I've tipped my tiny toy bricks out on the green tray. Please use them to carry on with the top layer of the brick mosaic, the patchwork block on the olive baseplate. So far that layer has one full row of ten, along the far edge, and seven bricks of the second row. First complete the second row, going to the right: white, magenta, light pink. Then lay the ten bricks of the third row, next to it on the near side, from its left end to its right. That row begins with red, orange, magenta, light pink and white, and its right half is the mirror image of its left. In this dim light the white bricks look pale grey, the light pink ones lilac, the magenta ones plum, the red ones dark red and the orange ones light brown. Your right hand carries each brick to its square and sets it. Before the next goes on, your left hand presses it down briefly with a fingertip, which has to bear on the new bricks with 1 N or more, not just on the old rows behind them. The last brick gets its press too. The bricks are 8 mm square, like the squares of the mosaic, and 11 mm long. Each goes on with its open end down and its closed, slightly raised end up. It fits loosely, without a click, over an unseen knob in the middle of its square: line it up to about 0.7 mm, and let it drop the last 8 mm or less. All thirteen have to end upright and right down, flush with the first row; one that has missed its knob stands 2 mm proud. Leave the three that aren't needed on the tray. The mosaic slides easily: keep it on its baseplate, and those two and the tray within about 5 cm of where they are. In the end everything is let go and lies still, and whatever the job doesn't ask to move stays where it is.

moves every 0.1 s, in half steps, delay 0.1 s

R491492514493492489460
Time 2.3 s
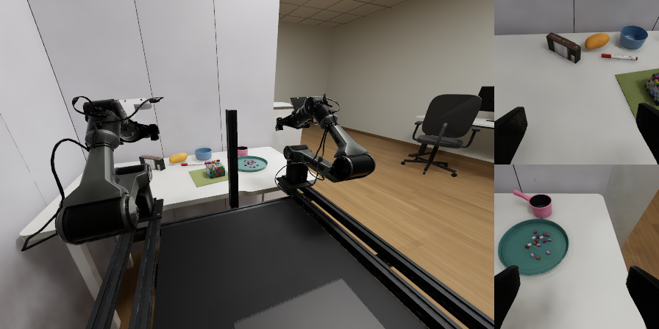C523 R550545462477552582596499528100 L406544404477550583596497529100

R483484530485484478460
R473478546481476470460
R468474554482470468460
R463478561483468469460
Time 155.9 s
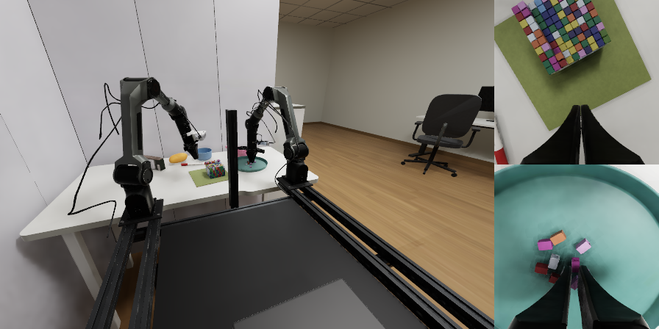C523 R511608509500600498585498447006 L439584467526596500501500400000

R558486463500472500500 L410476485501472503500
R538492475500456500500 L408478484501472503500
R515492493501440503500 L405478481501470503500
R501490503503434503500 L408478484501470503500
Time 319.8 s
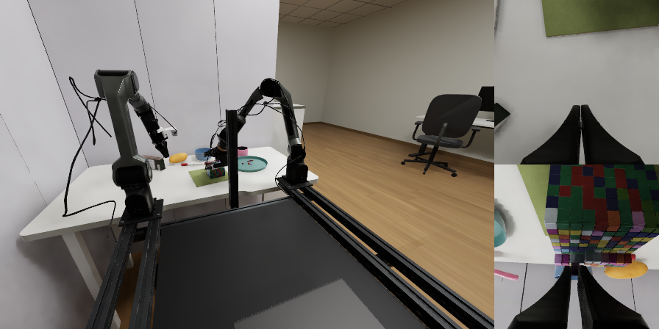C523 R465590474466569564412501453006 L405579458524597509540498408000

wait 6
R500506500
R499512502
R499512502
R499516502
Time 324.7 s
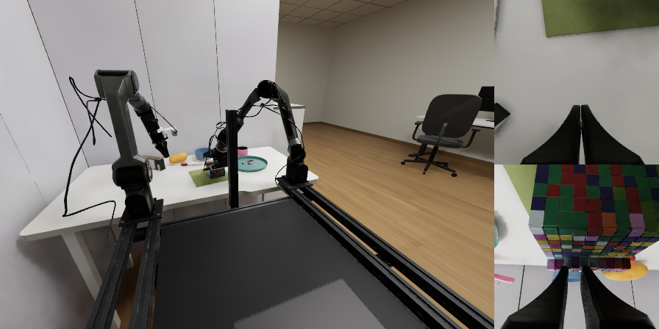C523 R463592475466569564412500453012 L405579458524597509540498408000

R505460485
R504446482
R524452504494514498500
R544464524487526493500
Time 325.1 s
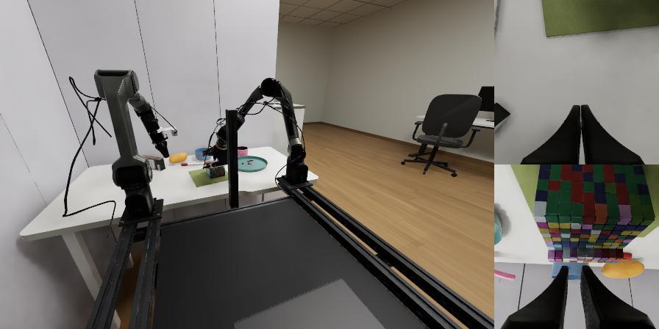C523 R463588473467570563412500453012 L405579458524597509540498408000

R563478544482536491500
R573488558482540491500
R555490543489528496500
R552494544489528496500
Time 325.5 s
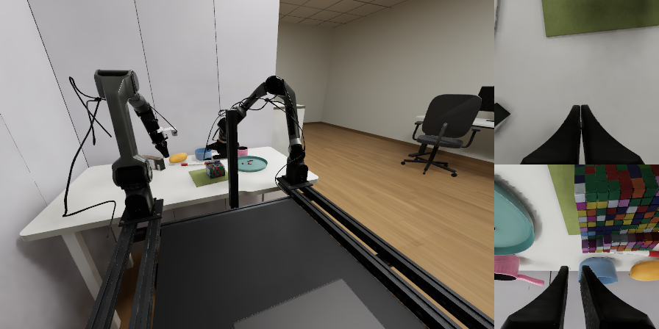C523 R472586479481578560405501469012 L405579458524597509540498408000

R557494548486532497500
R547494540489526496500
R552496544488528498500
R557498550486532497500
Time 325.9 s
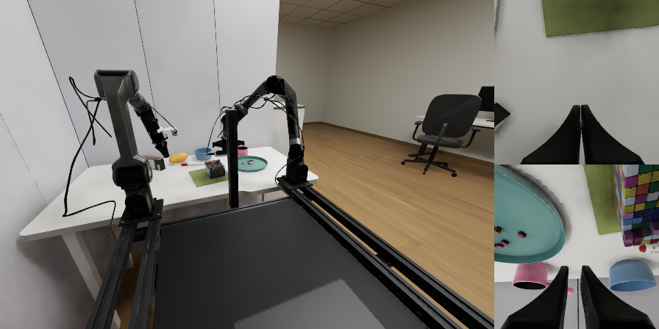C523 R480586486492582556401501485012 L405579458524597509540498408000

R545496539490526499500
R544496537490524499500 L528502512500510500500
R542500536489524500500 L555502526502520501500
R544502539487526500500 L575504535502528501500
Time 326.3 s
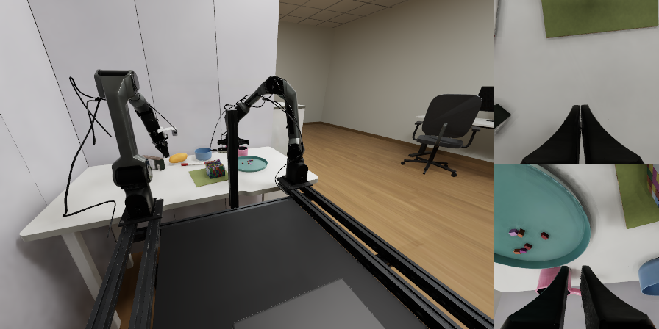C523 R486587492500586552400502498012 L406579459524597509539498408000

R534500529492520499500 L557506524500520500500
R535504527492520499500 L557508524500520500500
R541508529490522499500 L567508528502522501500
R545512535485526499500 L582510533502526501500
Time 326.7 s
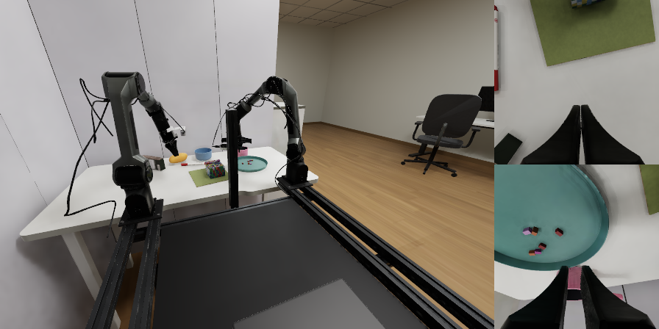C523 R491587497505588547400501510012 L415579463525597507527500404000

R536508525490520499500 L560508523500520500500
R536510525489520500500 L558510523502518501500
R539514529487522500500 L566512523502520501500
R543516534485524501500 L581514529502524501500
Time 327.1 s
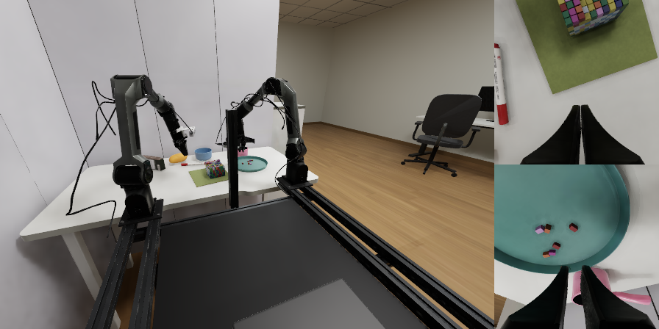C523 R497589503510591539403501524012 L427580468525597505514502401000

R532512522489518500500 L560510521502518501500
R532512522489518500500 L561514519502518501500
R536514525487520502500 L569516522502518501500
R540518531484524503500 L582520525502522501500
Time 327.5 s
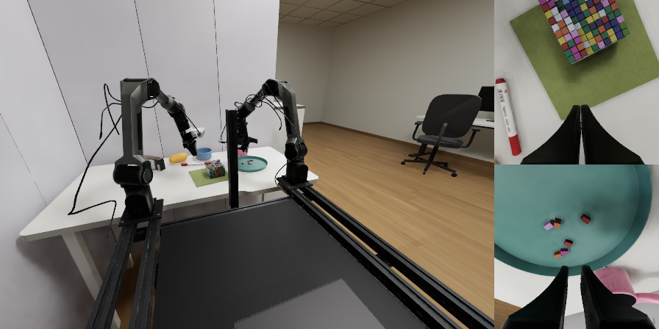C523 R502591508513594532406501534012 L438582472525597503503503400000

R532514522489518502500 L560516517502516501500
R531516520488518504500 L559520512500516500500
R532520522485520505500 L566526511500516500500
R533522527485522507500 L577532510500520500500
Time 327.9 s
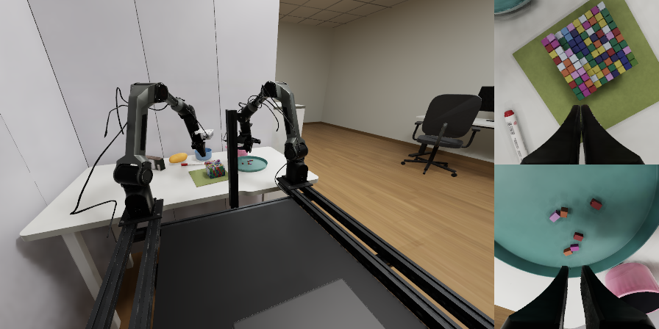C523 R507593512514596526410501543012 L447584475526597502494504400000

R527516518488516504500 L559526506498514499500
R526522516485516505500 L535514504500508500500
R526526516482518509500 L514506503
R524528515481518510500 L508502503
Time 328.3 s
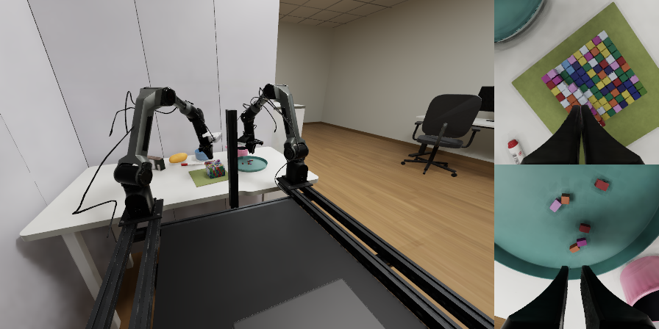C523 R512597517512598516416501554012 L456588476525597499486503401000

R519520511485514507500 L508504503
R513518505487510506500 L508504503
R510518501487508506500 L506504500
R507520498487508506500 L504502499
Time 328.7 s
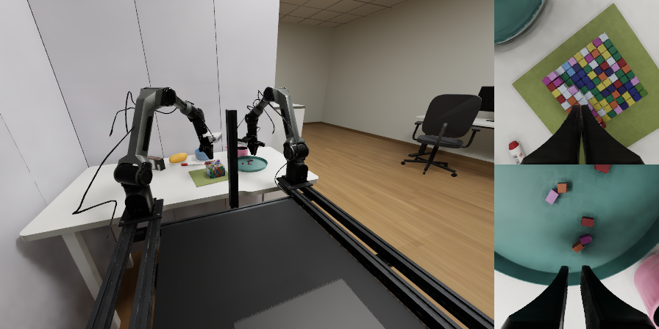C523 R514601520508599508420501560011 L457588476525597499486503401000

R509518499489508507500
R507516498489508507500
R507516498489506507500
R504514499490506505500
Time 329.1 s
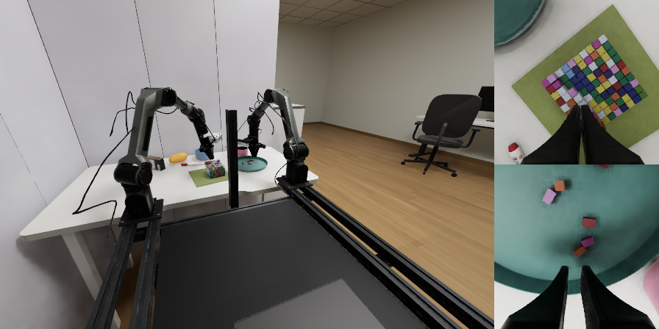C523 R515604520504600503423501563011 L457588476525597499485503401000

R506510496492552504500
R504504495495596502500
R502500494496632501500
R502500494496644501500
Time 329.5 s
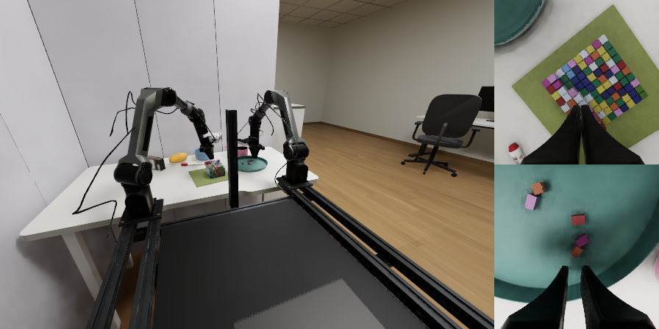C523 R515606521502600500445501584011 L457588476525597499485503401000

R502500494498600499500
R502500494498554499500
R502500494498518499500
R504500495
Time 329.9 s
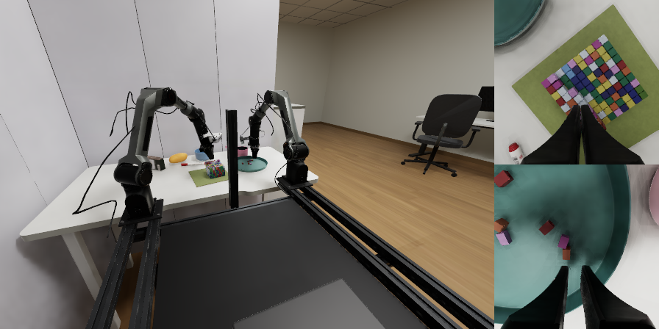C523 R515606521502600499494501600011 L457588476525597499485503401000

R502500494
R502500494
R502500494
R502500494
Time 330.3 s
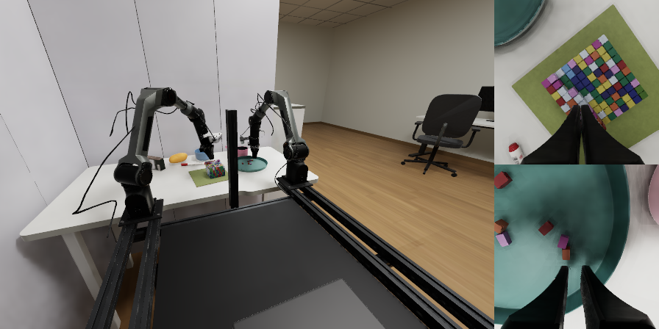C523 R515606521502600499495501600011 L457588476525597499485503401000

R502500494
R501500496
hold
hold
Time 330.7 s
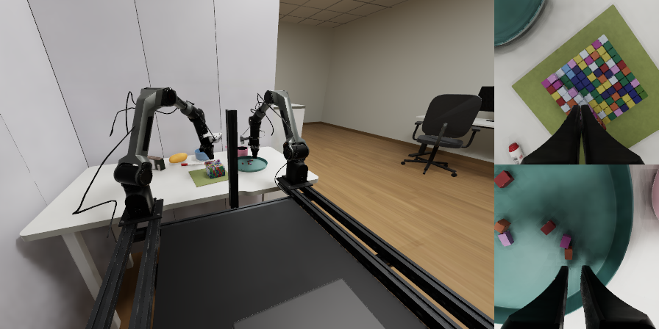C523 R515606521502600498496502600011 L457588476525597499485503401000

hold
R497500497500500500507 L515504501
R495502496500500500507 L525508502
R493502495 L531510502
R494500498 L522508504
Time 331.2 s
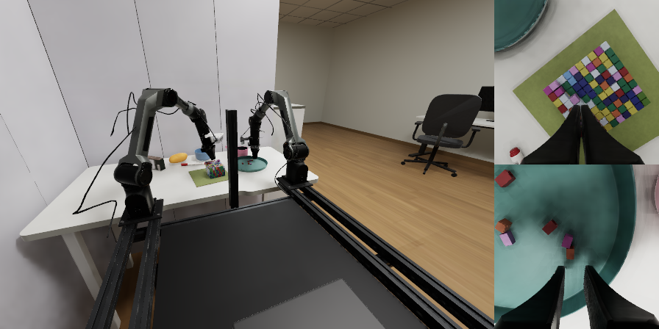C523 R515606520502600497496503600018 L460589476525597499485503401000

R491500497 L512506502
R487502493 L504504501
R489504494 L502504501
R492506499 L500504500
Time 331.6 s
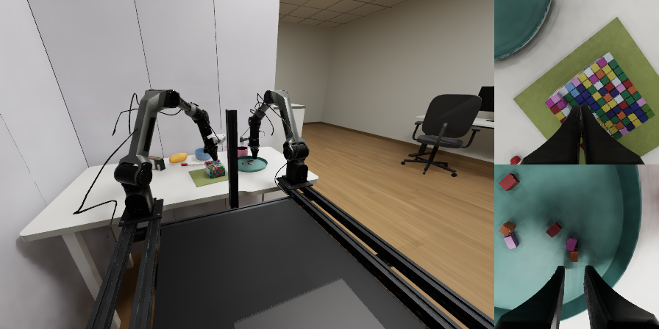C523 R515607519503600497497503600018 L462590476525597499485503401000

R494506504 L500504500
R494508506 L498506499
R494510504 L498508499
R494514504 L498508499
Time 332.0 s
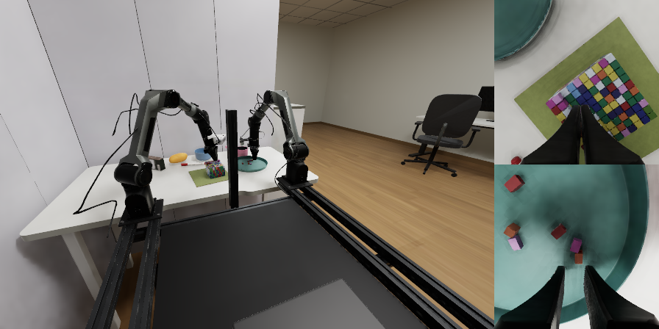C523 R515607518503600496497504600018 L462590476525597499485503401000

R494516504 L499510497
R494518504 L499512496
R494514504 L499510496
R494510506 L498510495
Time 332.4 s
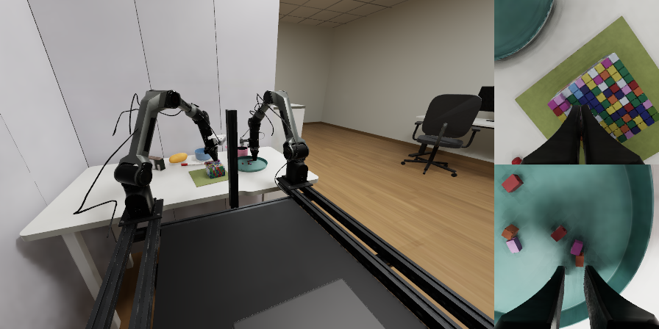C523 R515608518503600496497504600018 L462591477526597500486504401000

R494508506 L498508493
R494508506 L498506493
R494506506 L498506493
R494506506 L498506493
R494504504 L498506493
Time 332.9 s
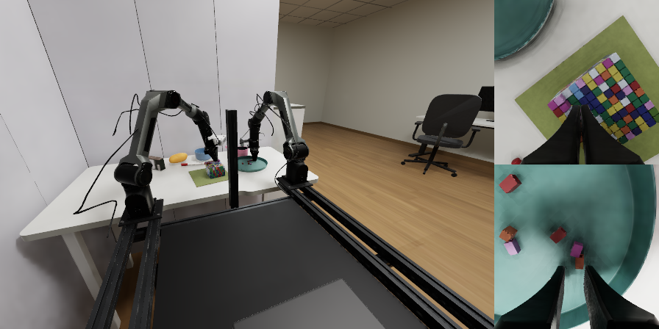C523 R515609518503600496497504600018 L462592477525597500486504401000

R497502503 L498506493
L498504493
L498504495
L499504496
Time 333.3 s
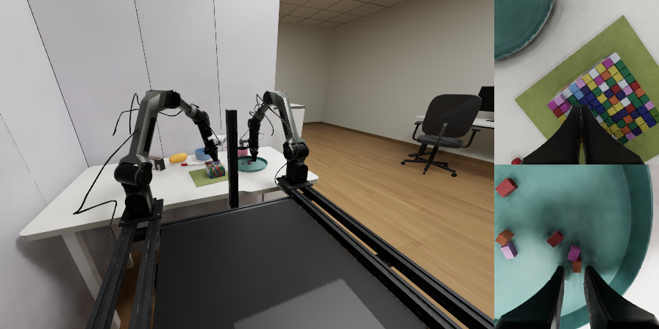C523 R514610518502600497496503600018 L462592477526597501486504401000

L499504497
L499504497
L499502497
L499502497
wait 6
R500500500500502500489 L499482497
R500500500500502500489 L499462497
L472454490497496501500
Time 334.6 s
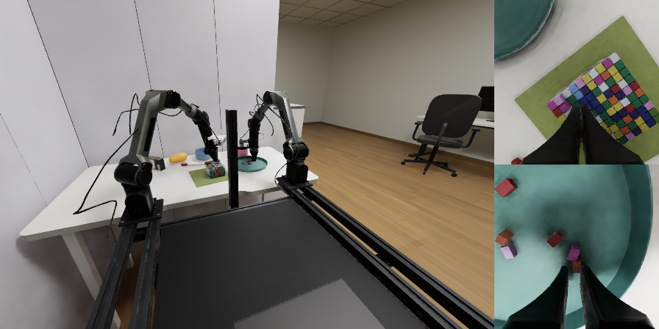C523 R514610519502600497497503600008 L462592476525597500486503401000

L447448488500490500500
L436444494506486500500
R500486500 L424452494506482500500
R500472500500500500508 L420458493506482500500
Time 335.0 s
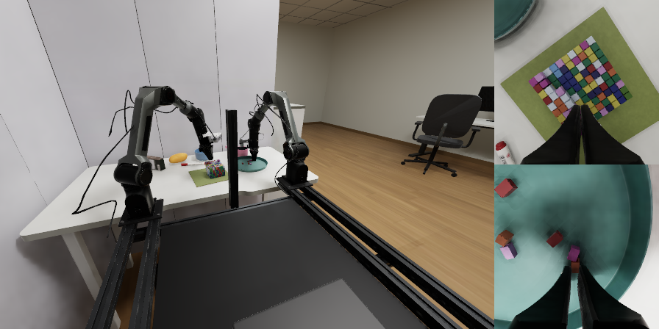C523 R514610519502600497497503600006 L457588472525597496489499401000

R500464500 L422464494506482500500
R503466473502512501500 L422466494506480500500
R509474446502522501500 L418468492506480500500
R511484434500526500500 L423468496508480501500
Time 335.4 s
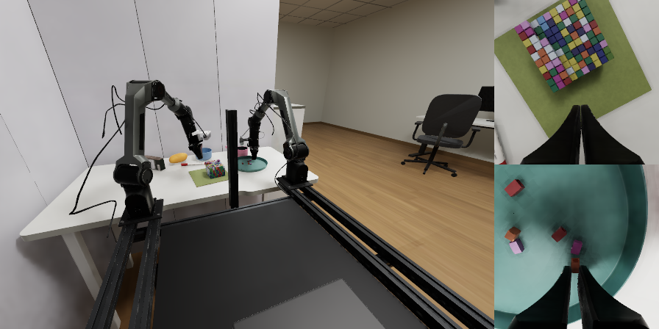C523 R515606516502600497500503600006 L443585468525597497501497400000

R505490457502546501500 L420470497508478501500
R499490485504566501500 L417472496508476501500
R497490503506572502500 L420474497508478501500
R498490506504576501500 L417474496508476501500
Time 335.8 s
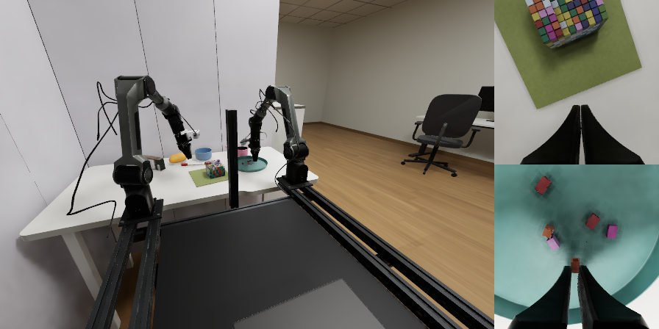C523 R516606508503600495528504596006 L430583463526597498513495401000

R496490505504578501500 L415474495509474503500
R497490503504574501500 L419476495509474503500
R499490504504570501500 L423478496509476503500
R497490503504564501500 L428478500509478503500
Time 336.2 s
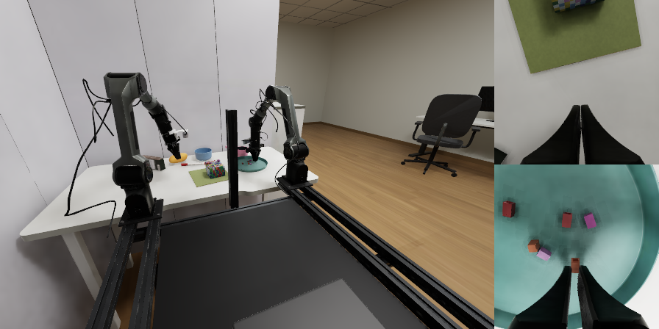C523 R516606509502600495565502576006 L418582460526596501527494404000

R496490505504556501500 L435478503509480503500
R496490505504546501500 L443480505509484503500
R496490505504536501500 L454480505509486503500
R496490505504522501500 L467480510509492505500
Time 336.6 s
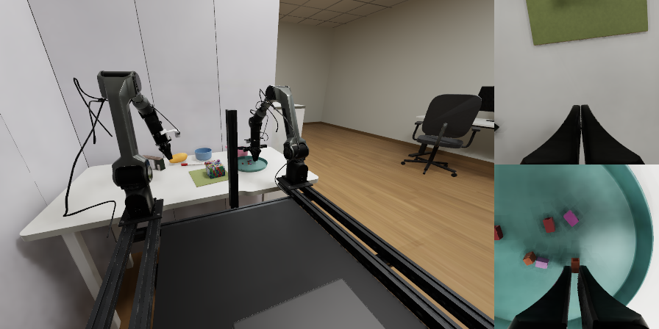C523 R516606509502600495585501552006 L409581457526596504537493407000

R496498505504512501500 L478480514509496505500
R496504505 L484480516509498505500
R499508504 L486480514509498505500
R499512502 L486480514511498506500
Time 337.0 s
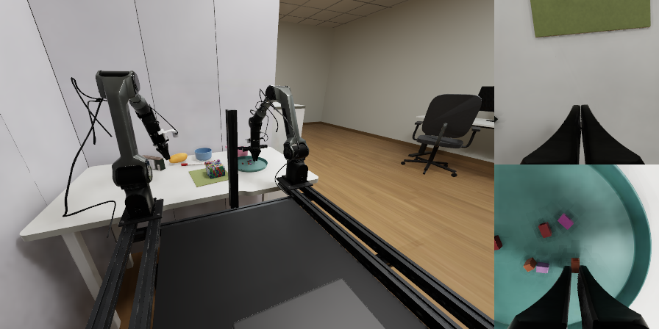C523 R515606510501600496589500546006 L407581457526596504539493408000

R500516500 L486482514511498506500
R500514500 L486484514509498505500
R499510502 L490490509
R499508502 L493494508
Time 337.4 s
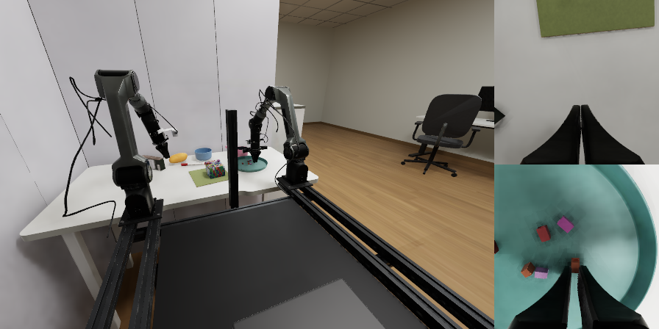C523 R515608510501600497589501545006 L406580457525597507540497408000

R499506502 L495496507
R499504502 L499498504
hold
hold
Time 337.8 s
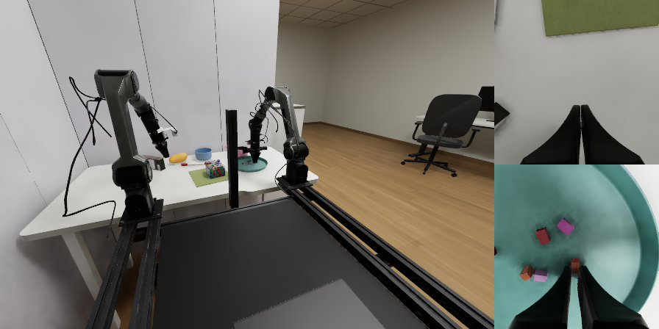C523 R515609510501600497589501545006 L405579458524597509540498408000

hold
hold
R502500501500498500514
R502500501500498500508
hold
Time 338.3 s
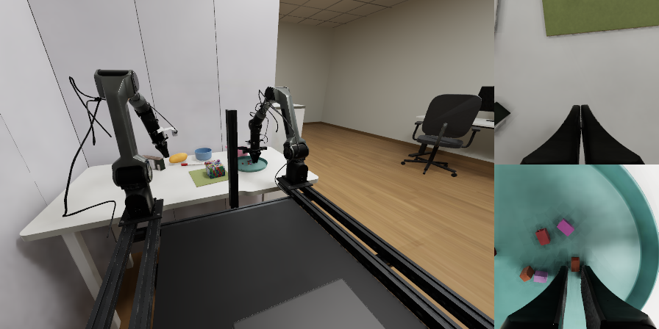C523 R515609510501600497589500545014 L405579458524597509540499408000

hold
hold
hold
hold
R500482500
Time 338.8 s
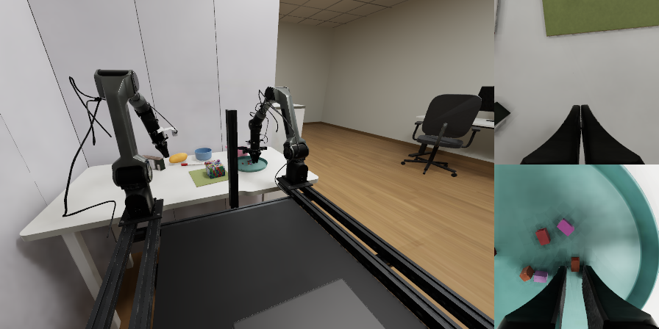C523 R515609510501600497589500546015 L405579458524597509540499408000

R500464500
R487468506500496500500
R478474515500494500500
R471482517500492500500
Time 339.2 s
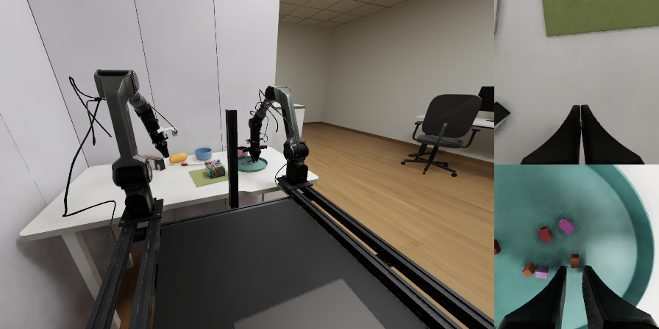C523 R515607510501600497589500546015 L405579458524597509540499408000

R472490513500492500500
R478496507498492499500
R481498506498494499500
R483498507498494499500
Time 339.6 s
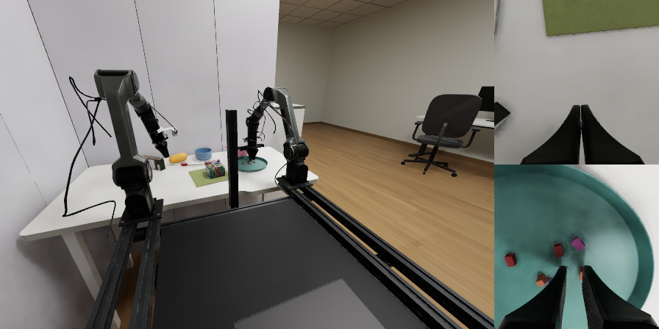C523 R510606513500600499587500550015 L405579458524597509540499408000

R481496506498494499500
R481496506498494499500
R487494502498542499500
R494494500498590499500
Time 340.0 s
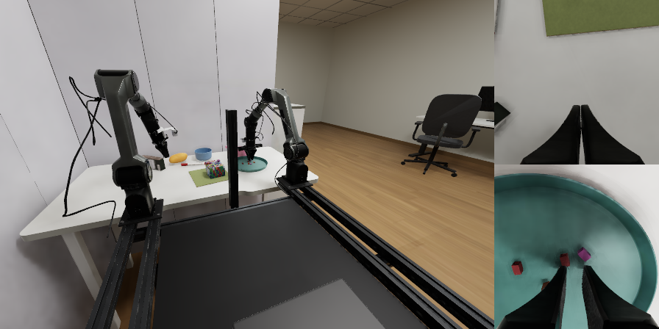C523 R508606514500600499585500552015 L405579458524597509540499408000

R496496499496630499500
R498496499497642501500
R498494499498598499500
R499494497498552499500
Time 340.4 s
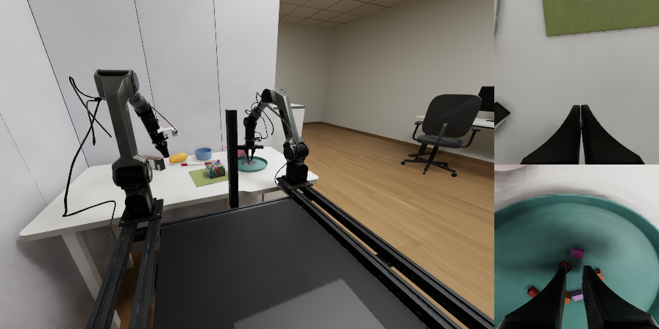C523 R508606515500600498600500498015 L405579458524597509540499408000

R496494499498518499500
R496494499498506499500
R497494497
R497494497
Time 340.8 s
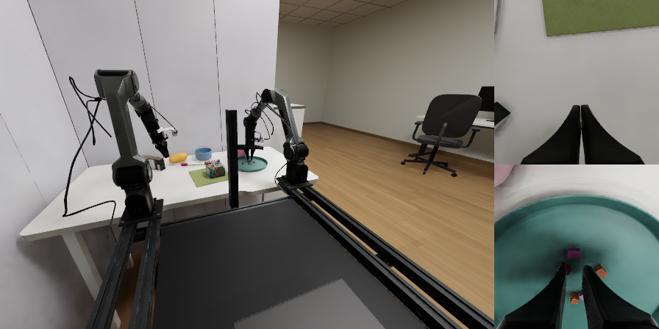C523 R508606515500600499597500476015 L405579458524597509540499408000

R499496497
hold
hold
hold
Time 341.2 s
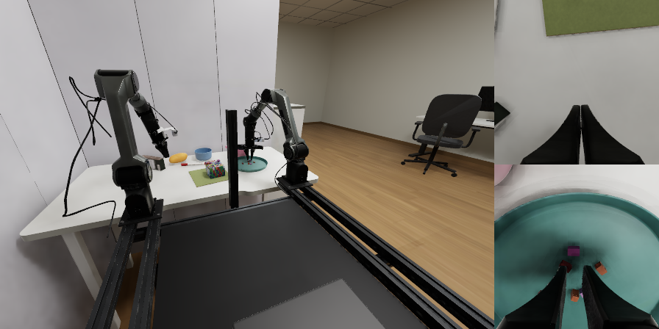C523 R508606515501600498597499475015 L405579458524597509540499408000

hold
R502502513500500500508
R503504522500500500508
R505504527
R508506524
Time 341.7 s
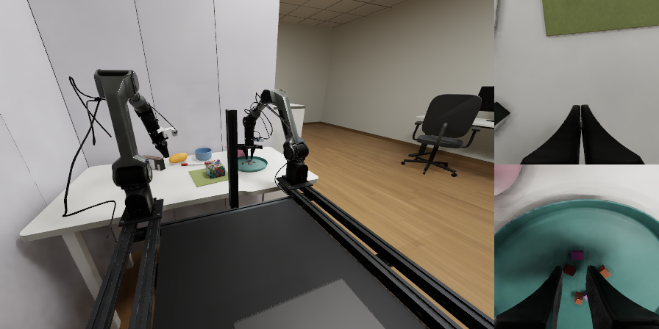C523 R507606517500600498597499475022 L405579458524597509540499408000

R509504516
R507510509
R507514505
R506518502
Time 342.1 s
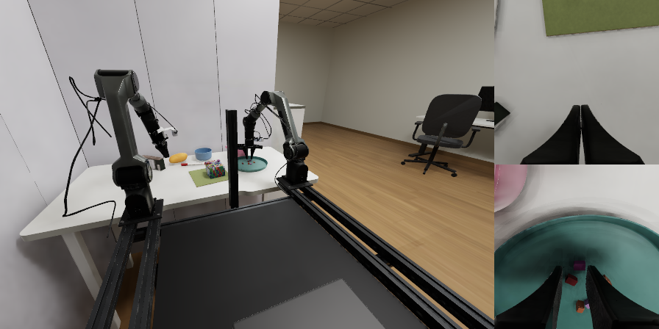C523 R507606519501600498597499475022 L405579458524597509540499408000

R505520504
R504518506
R505514504
R504508506
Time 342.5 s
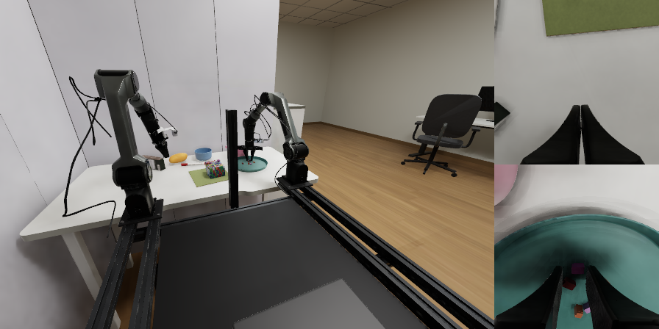C523 R507609518502600496597498475022 L405579458524597509540499408000

R504506506
R505506504
R505506504
R505506504
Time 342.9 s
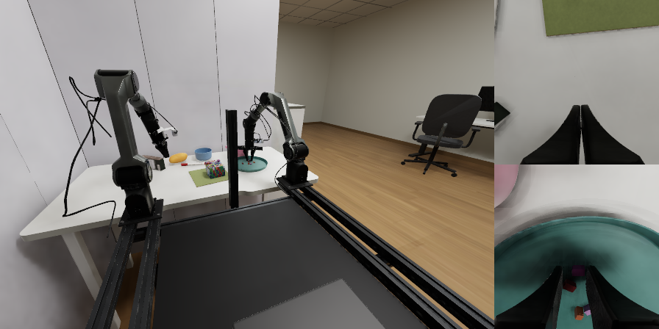C523 R507609519501600496597498475022 L405579458524597509540499408000

R504504501
hold
hold
hold
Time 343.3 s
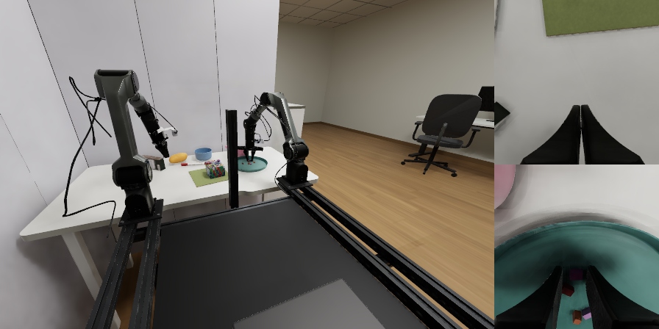C523 R508610519501600497597498476022 L405579458524597509540499408000

hold
R500500500500500500487
R500500500500500500487
R500500500500500500494
hold
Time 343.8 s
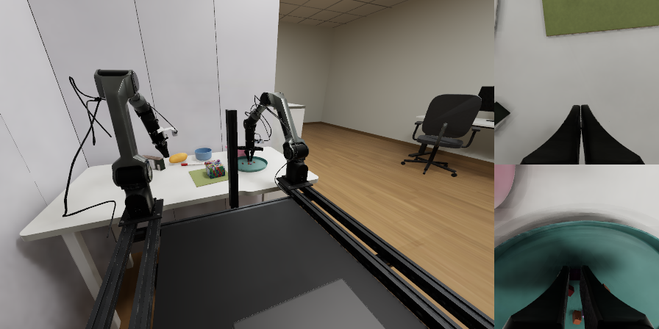C523 R508610519501600497597498476010 L405579458524597509540499408000

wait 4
R500480500
R500462500
R525464496500490500500
R542470496501484503500
R551480495500480500500
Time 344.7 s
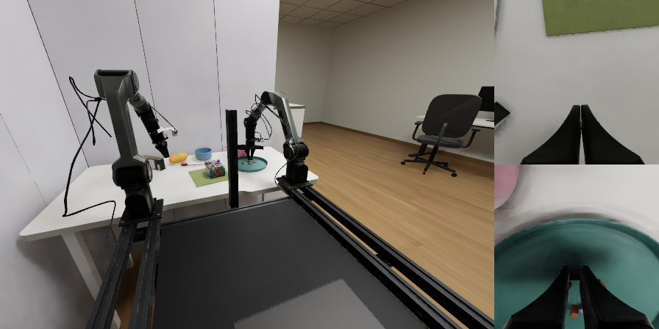C523 R510607519501600497598499478010 L405579458524597509540499408000

R546488495500482500500
R535490497502486501500
R521488501504490501500
R509488505503454503500
